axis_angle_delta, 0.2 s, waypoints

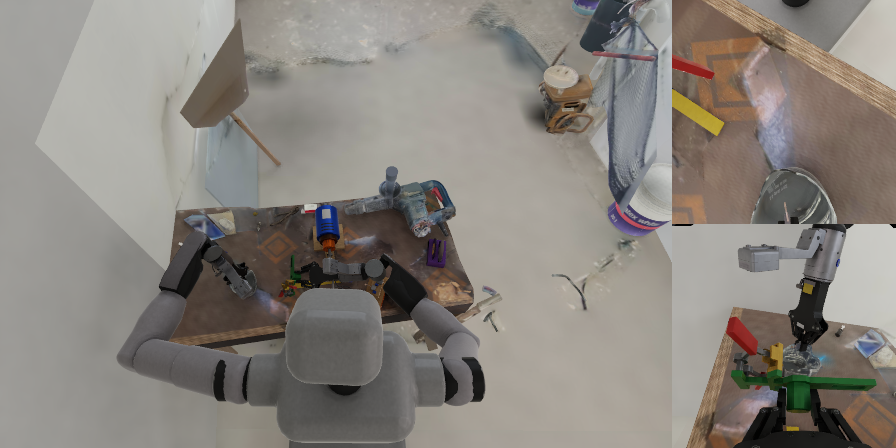R 362 154 163, 0 98 -21, 98 4 17, 22. L 387 361 85, 2 -17 -99, -65 75 -14, 4. Camera -120 -3 1292, 52 3 -85, 1 -100 -3

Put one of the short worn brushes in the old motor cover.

right position: 0.0 0.0 0.0; rotation: 0.67 0.73 0.08 0.1; gripper: 0.0
left position: 0.0 -0.1 -2.3; rotation: -0.88 0.33 0.34 0.3; gripper: 0.0
